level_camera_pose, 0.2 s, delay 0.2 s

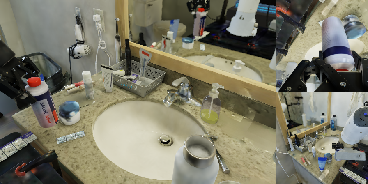R -289 358 510, 55 83 -3, 7 -1 100, 62. Camera 523, 0 57 82, 100 0 0
R428589377555583497507499600062

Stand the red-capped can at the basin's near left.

R426603380553585496508500600022
